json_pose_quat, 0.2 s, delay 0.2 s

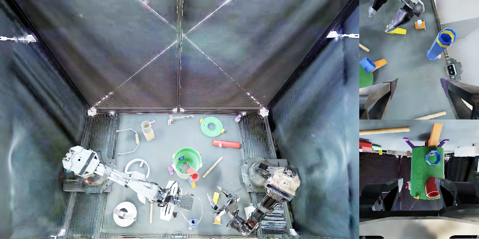R -108 -179 135, 80 56 -23, -57 82 0, 59. L -177 1 252, -13 -45 -88, -98 22 3, 62. Camera -248 10 1228, 45 -1 -89, 0 -100 1
{"right": {"position": [-0.108, -0.179, 0.135], "rotation": [0.593, -0.233, 0.748, 0.187], "gripper": 0.059}, "left": {"position": [-0.177, 0.001, 0.252], "rotation": [0.196, 0.609, -0.756, 0.139], "gripper": 0.062}}

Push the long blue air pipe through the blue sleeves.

{"left": {"position": [-0.210, -0.018, 0.247], "rotation": [0.212, 0.565, -0.785, 0.140], "gripper": 0.063}}
